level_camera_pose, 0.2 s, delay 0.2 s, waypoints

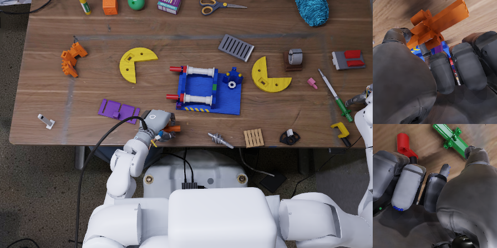R 619 1211 450, -28 94 -17, -89 -32 -33, 35, tips -59 -146 230, -57 -189 230, -25 -142 130, -7 -150 124, 12 -154 121. L -47 1204 350, 26 97 2, -8 1 100, 17, tips -51 152 225, -52 178 226, -20 146 129, -1 148 123, 18 153 118. Camera 1279, 0 96 29, 100 0 0
R655803362472594483411468467035t500500500i500500500m500500500r500500500l500500500 L488801338526597502492501600017t500500500i500500500m500500500r500500500l500500500

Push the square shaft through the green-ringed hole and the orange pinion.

R654805363472594483412468466037t500499500i500501500 L488801338526597502492500600000
